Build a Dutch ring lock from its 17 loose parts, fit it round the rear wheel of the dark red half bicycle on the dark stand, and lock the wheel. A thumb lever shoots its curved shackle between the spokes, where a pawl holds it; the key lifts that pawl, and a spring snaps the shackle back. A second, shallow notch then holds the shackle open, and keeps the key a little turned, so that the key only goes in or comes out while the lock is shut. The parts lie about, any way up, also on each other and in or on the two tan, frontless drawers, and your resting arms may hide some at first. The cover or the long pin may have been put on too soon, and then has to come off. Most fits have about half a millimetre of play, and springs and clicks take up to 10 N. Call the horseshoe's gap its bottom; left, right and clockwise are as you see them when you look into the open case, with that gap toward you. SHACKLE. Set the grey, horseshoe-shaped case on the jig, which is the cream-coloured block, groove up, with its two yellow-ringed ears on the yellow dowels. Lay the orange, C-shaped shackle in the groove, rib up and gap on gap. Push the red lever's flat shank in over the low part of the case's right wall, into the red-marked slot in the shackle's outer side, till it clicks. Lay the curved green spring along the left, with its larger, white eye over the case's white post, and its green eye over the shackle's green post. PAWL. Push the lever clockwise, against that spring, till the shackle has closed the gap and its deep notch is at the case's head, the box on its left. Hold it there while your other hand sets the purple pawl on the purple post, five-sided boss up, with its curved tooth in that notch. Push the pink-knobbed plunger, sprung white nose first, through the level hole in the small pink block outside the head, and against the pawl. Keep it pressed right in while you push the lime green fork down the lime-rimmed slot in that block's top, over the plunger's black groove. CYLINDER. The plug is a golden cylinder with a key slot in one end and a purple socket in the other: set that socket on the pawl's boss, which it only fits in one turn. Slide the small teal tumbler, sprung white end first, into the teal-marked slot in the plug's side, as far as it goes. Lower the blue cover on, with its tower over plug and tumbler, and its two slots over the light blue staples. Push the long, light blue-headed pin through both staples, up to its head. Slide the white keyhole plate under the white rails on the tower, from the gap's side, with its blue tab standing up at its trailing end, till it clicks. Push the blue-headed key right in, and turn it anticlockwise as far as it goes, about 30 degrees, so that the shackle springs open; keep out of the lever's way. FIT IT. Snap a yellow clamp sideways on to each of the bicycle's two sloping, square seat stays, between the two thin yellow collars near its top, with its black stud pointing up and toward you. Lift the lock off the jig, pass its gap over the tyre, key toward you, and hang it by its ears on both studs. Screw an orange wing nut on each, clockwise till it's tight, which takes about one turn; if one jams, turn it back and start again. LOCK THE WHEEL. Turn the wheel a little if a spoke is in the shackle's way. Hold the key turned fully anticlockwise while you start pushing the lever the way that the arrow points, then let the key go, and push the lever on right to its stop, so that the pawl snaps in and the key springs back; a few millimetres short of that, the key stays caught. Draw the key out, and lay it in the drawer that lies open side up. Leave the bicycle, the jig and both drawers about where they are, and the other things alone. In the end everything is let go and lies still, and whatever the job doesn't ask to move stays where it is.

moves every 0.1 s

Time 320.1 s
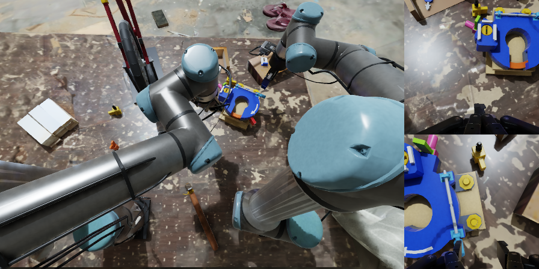C569 R576659371500600500561500579052 L507643325509597521593499462000

R522504579500547500500
R524505587500552500500
R525506592500554500500
R524506588500553500500
R523506584500550500500
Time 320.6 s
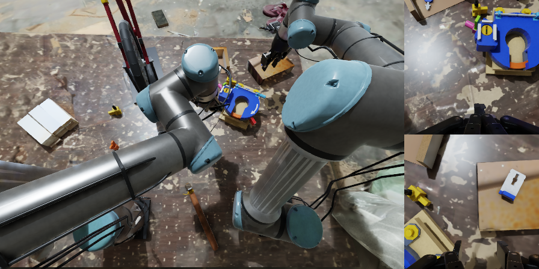C569 R583660397500600500593500538052 L507643325509597521593499462000

R520505572500543500500
R518505562500538500500
R514504548500529500500
R511503536500522500500
R508502523500514500500
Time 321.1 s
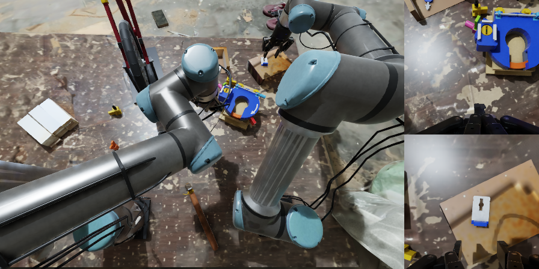C569 R587661414500600500600500502052 L507643325509597521593499462000

R505502514500508500500
R503501507500504500500
R502501504
R502501502
R501501501
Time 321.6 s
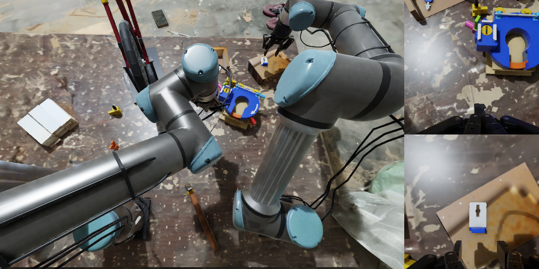C569 R588661417500600500600500497052 L507643325509597521593499462000

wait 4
R500506500
R500512500
R500525501
R500536501
R500540501
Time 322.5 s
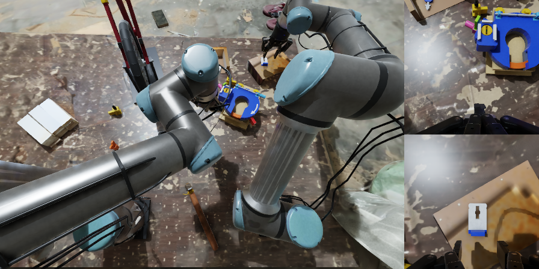C569 R588666417500600500600500497052 L507643325509597521593499462000

R500541500
R500535500
R500529500
R500523500
R500519500
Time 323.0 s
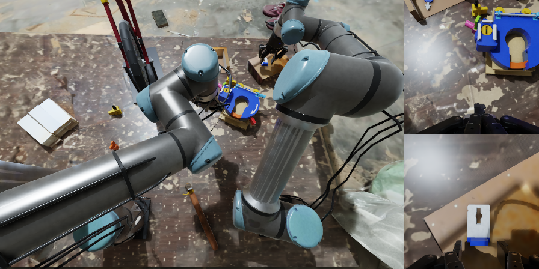C569 R588676417500600500600500497052 L507643325509597521593499462000

R500514499
R500509499
R500505499
R500503499
hold
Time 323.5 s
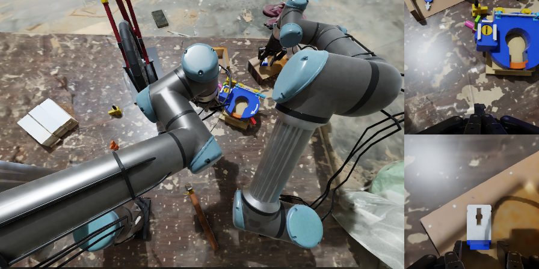C569 R588679417500600500600500497052 L507643325509597521593499462000

hold
hold
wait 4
R500499501500501500460
R499499501500501500460
R500499501500501500460
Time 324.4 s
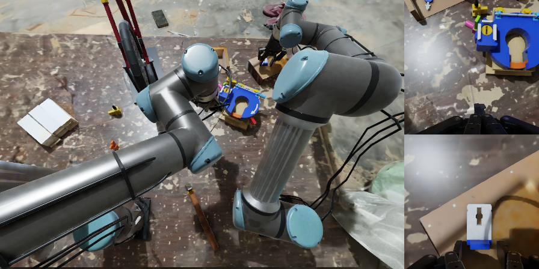C569 R588679417500600500600500497044 L507643325509597521593499462000

R500499500
R500500500500500500464
R500500500500500500475
R500500500500500500475
R500500500500500500475
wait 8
R500493500 L495500498500499500500
R500486500 L489500497
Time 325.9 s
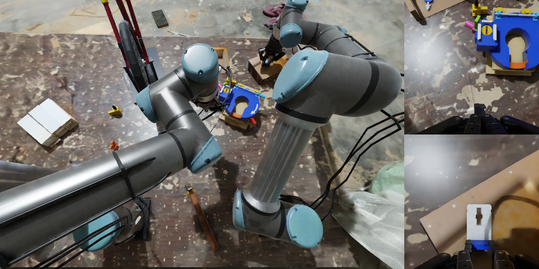C569 R588679417500600500600500496026 L507643325509597521593499462000

R499474499 L477500492500496500500
R498463498 L466501489500494500500
R493458493500501500490 L450501483500491500500
R488456488 L438501479500489500500
R479455478500504500490 L429501476500488500500
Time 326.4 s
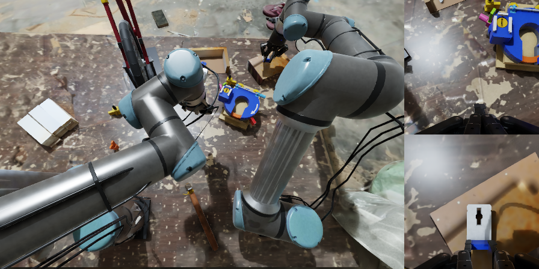C569 R587670416500600500600500496026 L496643321508597522595499469000

R471455469501505500490 L424501475500488500500
R461456457500507500490 L429501476500489500500
R454458449500508500490 L435502478500490500500
R449465444500508500490 L449502483500492501500
R447473441500508500490 L461502487500493501500
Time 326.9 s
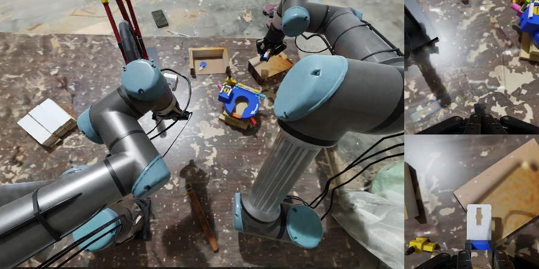C569 R576657403500600500599500489026 L476643314506597522598499479000

R441482435500509500490 L474501491500495501500
R437489430501510500490 L485501495
R431494424501511500490 L491501497
R427497419500512500490 L496501498
R424498416500512500490 L497501499
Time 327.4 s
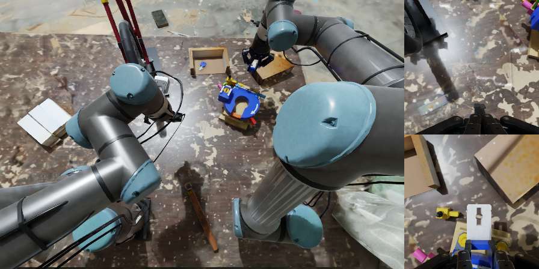C569 R556654382500600500598500478026 L471643312504597523598500483000

R423499414500513500490
R423499414500513500490
R423499414500513500490
R428500419500512500490
R433500425500511500490
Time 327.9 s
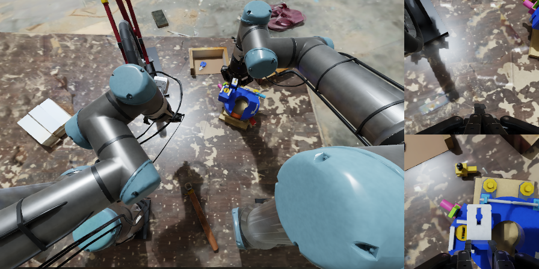C569 R534654356500600499594500466026 L471643312504597523599500483000

R445503438500509500490
R455505449501507500490
R469511464501505500490
R479516475501504500490
R487520485
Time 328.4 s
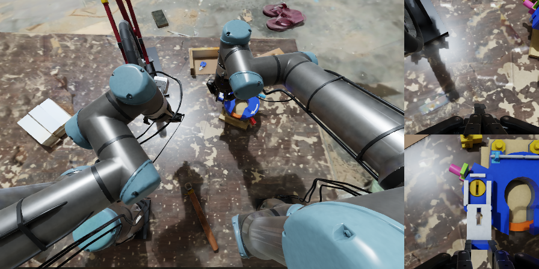C569 R521656342500600500591500459026 L471643312504597523599500483000

R493522492
R496517496
R498513498
R499507499
R500504499
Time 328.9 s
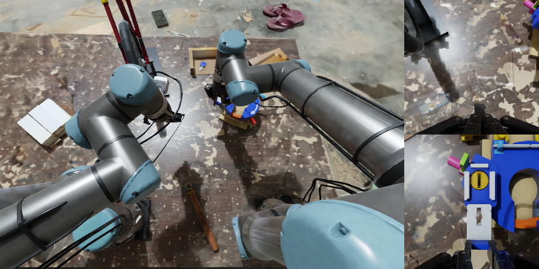C569 R520661340500600500591500458026 L471644312504597523599500483000

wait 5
R501499501
R501500502
R501501503
R502501504
R502502504
R501502504
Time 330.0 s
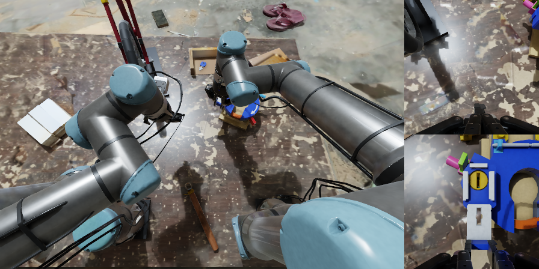C569 R520662341500600500591500458026 L471643312504597523599500483000

R501502504
R501501504
R501501504
R502500504
R502500505
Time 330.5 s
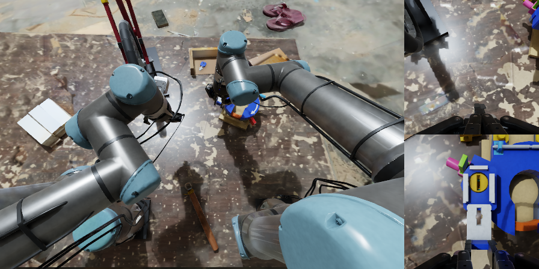C569 R521662341500600500591500458026 L471643312504597523599500483000

R502500504
R502500505
R502501504
R501501504
R501501503
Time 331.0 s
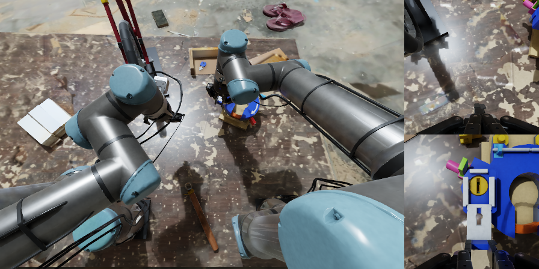C569 R521662343500600500591500458026 L471643312504597523599500483000

R501500503
R501500502
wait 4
R500500501
R501499502
R501499503
R502500504
R502500504
R502501504
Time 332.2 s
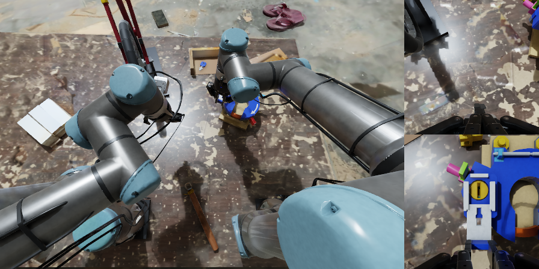C569 R522662344500600500591500458026 L471643312504597523599500483000

R502500504
R502499505
R502499505
R502500505
R502500504
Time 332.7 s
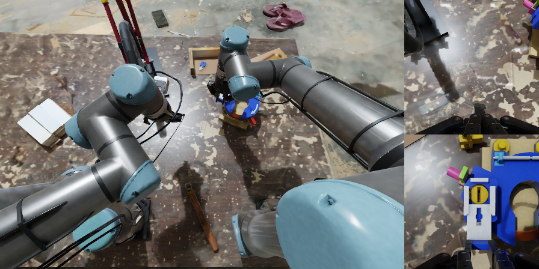C569 R522662346500600500591500458026 L471643312504597523599500483000

R502501504
R502500504
R502500504
R502500504
R502500504
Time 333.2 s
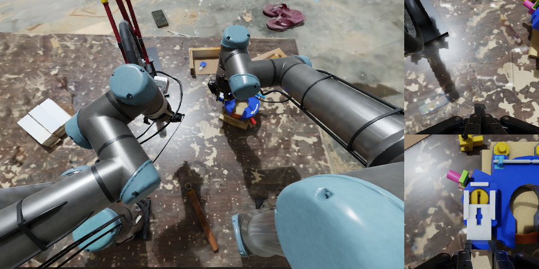C569 R523662347500600500591500458026 L471643312504597523599500483000

R503500505
R503500506
R504500507
R503500506
R503500506
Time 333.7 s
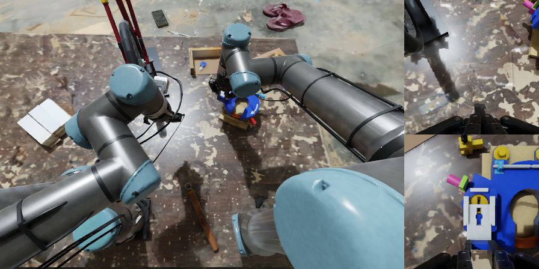C569 R524662349500600500591500458026 L471643312504597523599500483000

R503500506
R503500505
R503500505
R502500505
R502500504
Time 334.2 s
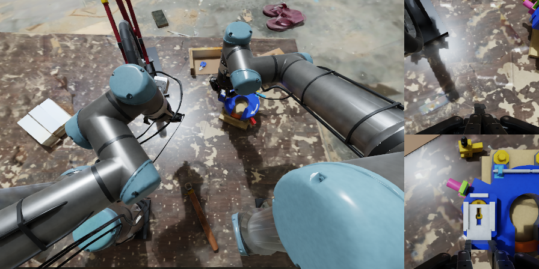C569 R525662351500600500591500458026 L471643312504597523599500483000

R502500503
R502500503
R502500503
R502500503
R502500503
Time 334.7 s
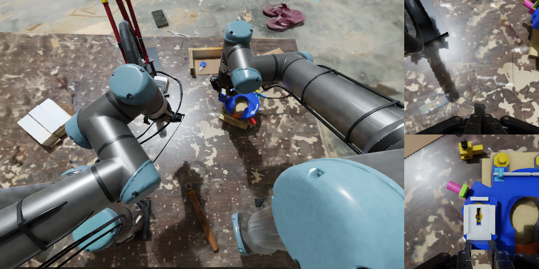C569 R525662352500600500591500458026 L471643312504597523599500483000

R502500503
R501500502
R501500503
R501499503
R501499503
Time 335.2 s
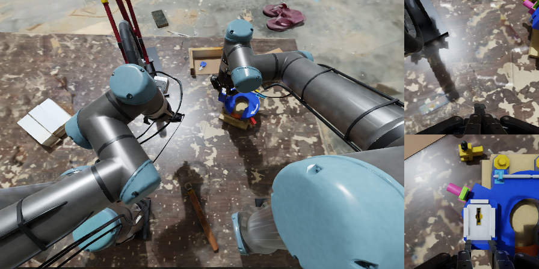C569 R526662353500600500591500458026 L471643312504597523599500483000

R502499503
R501499502
hold
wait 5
R500499500
R500499500500500500514
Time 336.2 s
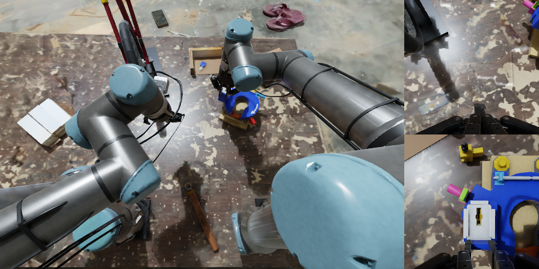C569 R526661353500600500591500458026 L471643312504597523599500483000

R500499500500500500512
R500499500500500500512
R500499500500500500512
R500500500500500500506
hold
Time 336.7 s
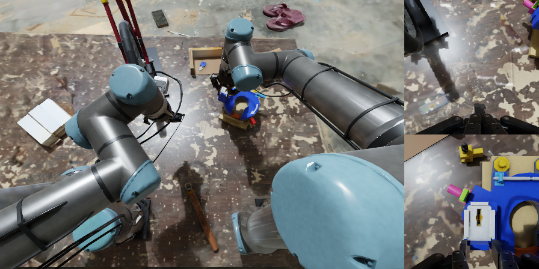C569 R526661353500600500591500458038 L471643312504597523599500483000

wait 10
R500493500
R500486500
R499477500
R499469502
R498470506500500500507
R497474511500500500507
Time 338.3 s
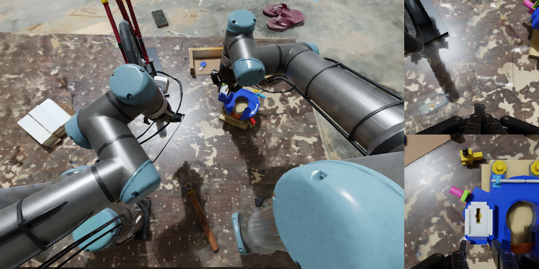C569 R526655354500600500591500458038 L471643312504597523599500483000

R494484520500500500507
R491493528500500500506
R487505543
R483514555
R478522571
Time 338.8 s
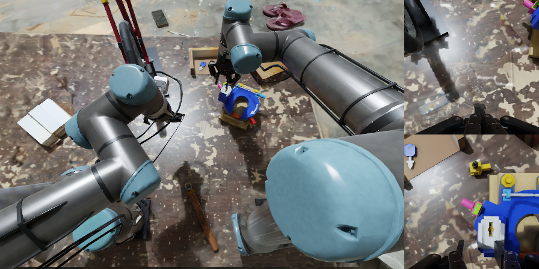C569 R523654364500600500591500459044 L471643312504597523599500483000

R474528584500499500500
R472532593
R470534598
R469535601
R469536602
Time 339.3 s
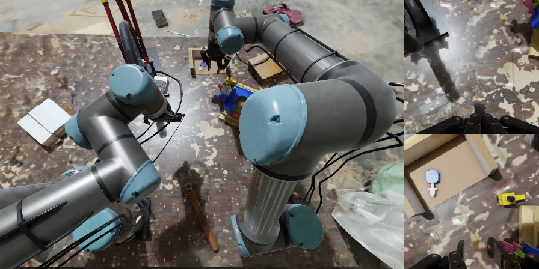C569 R514663391500600500591500460044 L471643312504597523599500483000

R469536600
R470535597500499500500
R473532587
R476529576
R482523559
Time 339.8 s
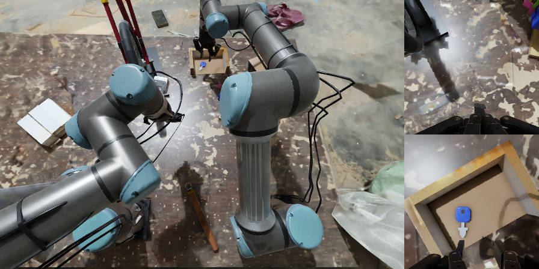C569 R505672419500600500592500460044 L471643312504597523599500483000

R486517544
R491512528
R494507516
R497504508
R498502504
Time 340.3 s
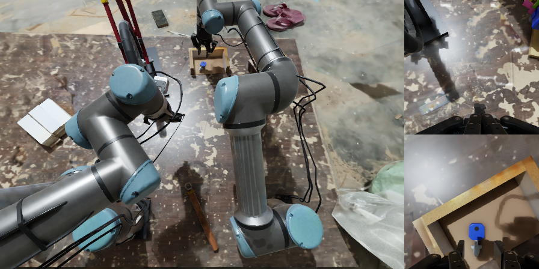C569 R503676428500600500592500461044 L471643312504597523599500483000

R499501502
hold
hold
hold
hold
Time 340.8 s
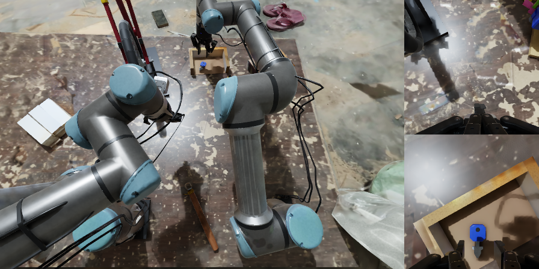C569 R502676428500600500592500460044 L471643312504597523599500483000

hold
R500506499
R500513499
R500524499
R500534499500501500500
R500539500
R500542500
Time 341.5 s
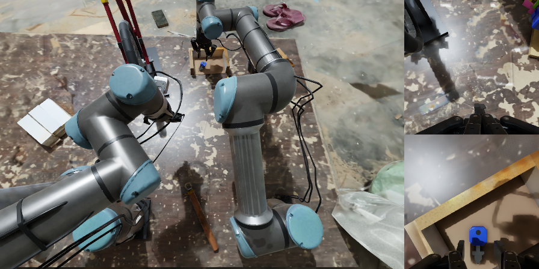C569 R502683428500600500592500460044 L471643312504597523599500483000

R500536500
R500530500
R500524500
R500520500
R500514500
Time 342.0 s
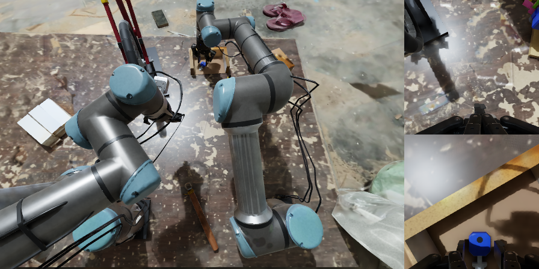C569 R502692428500600500591500460044 L471643312504597523599500483000

R500509500
R500506500
R500503500
hold
hold
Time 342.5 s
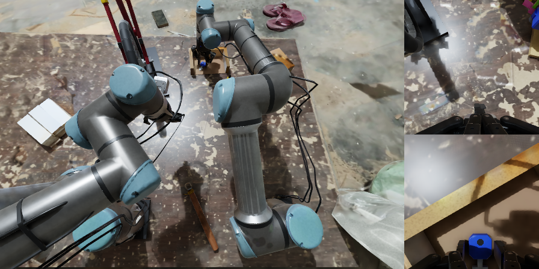C569 R502693428500600500591500460044 L471643312504597523599500483000

hold
hold
hold
R500499500500500500460
R500499500500500500460
R500499500500500500460
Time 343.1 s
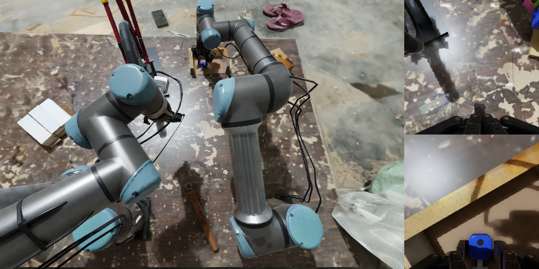C569 R502694428500600500591500460037 L471643312504597523599500483000

hold
R500499500500500500468
R500499500500500500468
R500499500500500500469
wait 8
R500493500
R500486500
